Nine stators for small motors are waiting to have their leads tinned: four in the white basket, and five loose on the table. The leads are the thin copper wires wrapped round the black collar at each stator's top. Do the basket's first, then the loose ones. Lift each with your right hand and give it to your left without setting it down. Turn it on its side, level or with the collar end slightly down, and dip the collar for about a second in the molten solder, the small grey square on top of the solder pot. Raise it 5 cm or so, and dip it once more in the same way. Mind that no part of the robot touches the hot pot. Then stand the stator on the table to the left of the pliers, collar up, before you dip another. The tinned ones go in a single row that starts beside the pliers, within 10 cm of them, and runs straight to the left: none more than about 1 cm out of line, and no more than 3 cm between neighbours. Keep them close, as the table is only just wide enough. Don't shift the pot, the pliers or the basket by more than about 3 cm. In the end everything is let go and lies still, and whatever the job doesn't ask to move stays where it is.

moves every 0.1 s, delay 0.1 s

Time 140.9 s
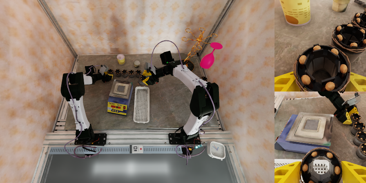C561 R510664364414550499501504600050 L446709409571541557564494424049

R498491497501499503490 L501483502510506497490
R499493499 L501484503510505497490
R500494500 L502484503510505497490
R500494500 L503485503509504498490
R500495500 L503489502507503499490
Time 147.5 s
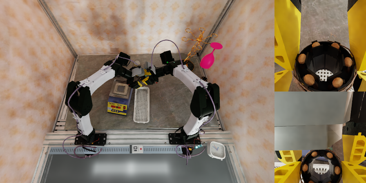C561 R509662363412548498500503600050 L508671364577564502500502400077

L499497497497499501500
L499497497497499501500
L499498497497499502460
L499499497498499502460
L499501497498499501460
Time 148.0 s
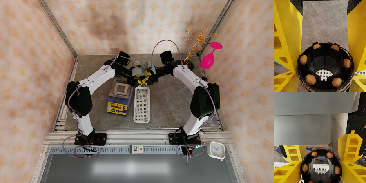C561 R509661363412547499500502600050 L508670364576564501501501400053

L500501499499499501460
L500501499499499501460
L500501499499499501460
hold
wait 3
R501501499500500500515
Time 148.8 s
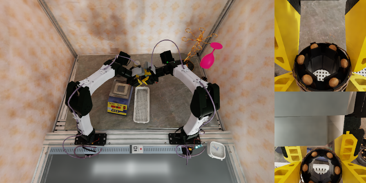C561 R509661363412547499500502600050 L508670363576565501501500400050

R500501499500500500515
R500500499500500500514
L501496502503502497490
R501502499 L502493502504503496490
R501502499 L503493502504503495490
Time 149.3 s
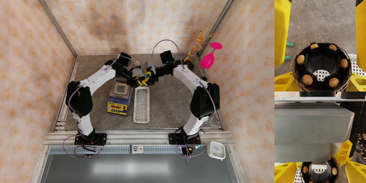C561 R509661363412547498499502600064 L507672362573568501504496400050

R512500500502503499500 L500496499502503497490
R524499501503505499500 L498499497501503500490
R537498503506508498500 L492503493500504504490
R547502505507511498500 L485507490499504509490
R551506506507513497500 L479509487498504513490
R550510504505515496514 L475505491501505515490
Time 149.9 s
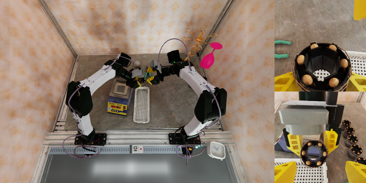C561 R518657364411546509507495600064 L505674361570571498502495400050

R549512502503516496514 L474500496505506516490
R547514501501517496508 L474497499507507515490
R548516499498521496500 L471497501509509517490
R548518497495524496500 L467498502510510519490
R536517498494519496500 L472499502508508516490
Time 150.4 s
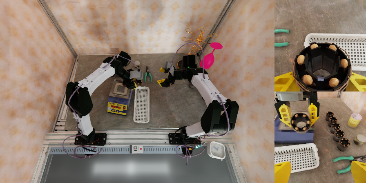C561 R536657362416546529527490596078 L499673359558581499494503400050

R537517499493521497500 L471501502508508518490
R541520499492524497500 L469501502509509520490
R535522499492521497500 L474501502507507516490
R538519499493522497500 L474499502508508517490
R541519499493524497500 L472499501509509519490
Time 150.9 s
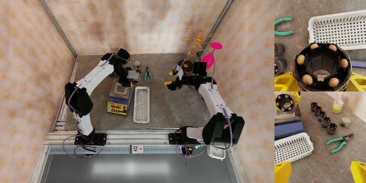C561 R549659360425548546549493587078 L492671361544590505484513402050

R551523497491529498500 L470497503511510522490
R553523496492530498500 L469497502511511523490
R539520498493523498500 L475497501508508519490
R539522498493522498500 L476497499508508519490
R542524498493524498500 L476496499509509520490
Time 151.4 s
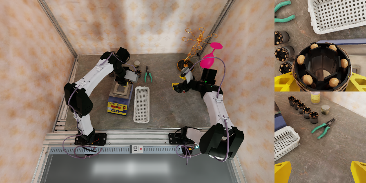C561 R563661358441551562571497570078 L484670364528595513472521406050

R539523498493521498500 L479495499508508518490
R541523497494522497500 L476493500509507520490
R544524497494523497500 L473491502511507522490
R540525496494521498500 L474490502511506520490
R543525495494522498500 L475489502511507520490
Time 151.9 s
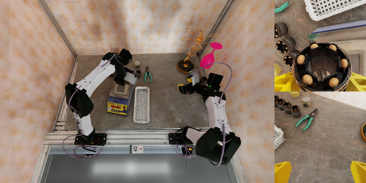C561 R576665356457555572586499552078 L480671365512597520461523411050

R545526495494523498500 L474488501511507521490
R542525495495522497500 L476488499510507519490
R544526495495523497500 L476487498511507519490
R546526494495523497500 L475487497511507520490
R545525494496522497500 L475487496511506519490
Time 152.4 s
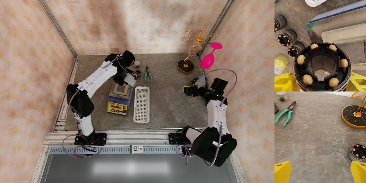C561 R589671354475558578595500531078 L477671366499596528450523417050

R546527493495523498500 L476485496511506518490
R547529493495523498500 L477484497512506518490
R545529493495522498500 L479484498512506516490
R546532492494523499500 L481485498512506516490
R548535491494523499500 L482486498511507516490
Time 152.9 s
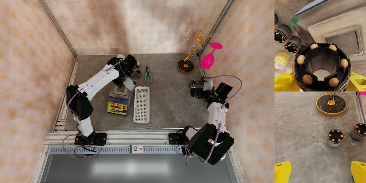C561 R603676352494560580600499508078 L474672364487593534439519423050

R547534491494523499500 L482485499511506516490
R546533490494522498500 L482485499511506516490
R541529491494521498500 L481485499511505515490
R538527491495519498500 L480484499511505514490
R534526490495517499500 L481483500511504513490
